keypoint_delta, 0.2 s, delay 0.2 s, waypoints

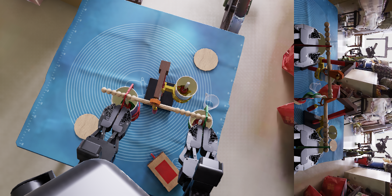R 150 716 113, 24 47 85, 96 0 -27, 4. L -74 726 172, 34 34 88, 93 1 -37, 4. Camera 941, 0 96 28, 100 0 0

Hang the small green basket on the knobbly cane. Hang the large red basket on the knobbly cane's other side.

R500500500482499505519499495 L500500500518500492483500506
